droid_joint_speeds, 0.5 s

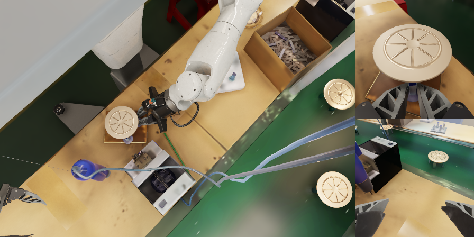R joints -148 -44 169 -101 34 27 79, 255 -498 217, 68 43 -60, 52 -85 -2, 79. L joints 37 -59 -8 -106 -22 26 -54, 211 -128 43, -38 -64 -67, -86 51 0, 10. Camera 457 -199 968, -17 17 -97, 72 70 0

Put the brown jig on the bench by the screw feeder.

[0.00, 0.00, 0.00, 0.00, 0.00, 0.00, 0.00, 0.00, 0.00, 0.00, 0.00, 0.00, 0.00, 0.00, 0.00, 0.72]
